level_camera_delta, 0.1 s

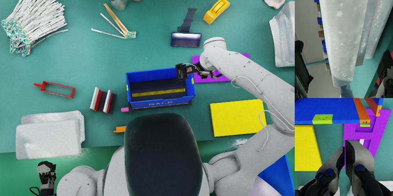R 235 1037 283, -2 100 0, -12 0 99, 0. L -460 1153 -129, -8 25 97, 3 97 -24, 92. Camera 1279, 0 99 16, 100 0 0

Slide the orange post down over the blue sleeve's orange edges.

R478496487502494503515 L496501501501498501499
